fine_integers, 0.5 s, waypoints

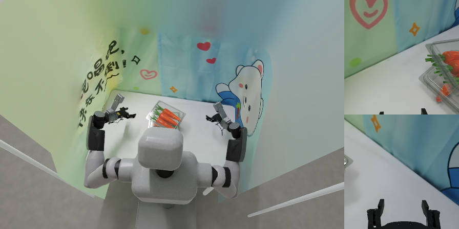R 475 -266 151, 70 37 -61, 54 -83 11, 70. L 457 283 137, 60 -48 -65, -61 -79 2, 70. Camera -194 -33 1319, 48 3 -87, 7 -100 1
47511,-26581,15079,-25531,-8411,-13072,7040,45734,28341,13738,24787,-8284,11380,7040

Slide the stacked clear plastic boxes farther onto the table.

48638,-16942,12577,-22204,-15073,-11625,7040,45112,23126,11201,21169,-14848,8297,7040
